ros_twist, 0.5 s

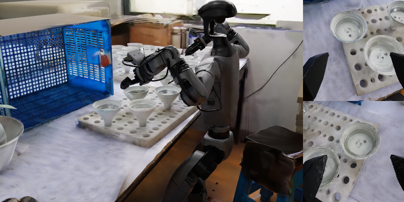R 228 -283 245, 73 32 -61, 35 -93 -6, 80. L 232 274 243, 73 -34 -60, -38 -92 5, 82. Camera -302 1205 590, 41 -84 -36, -90 -44 0

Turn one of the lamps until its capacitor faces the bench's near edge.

right_twist: {linear: {x: 0.037, y: 0.179, z: -0.095}, angular: {x: -0.08, y: -0.16, z: 1.19}}
right_gripper: {position: 0.066}
left_twist: {linear: {x: 0.000, y: 0.000, z: 0.000}, angular: {x: 0.00, y: 0.00, z: 0.00}}
left_gripper: {position: 0.082}
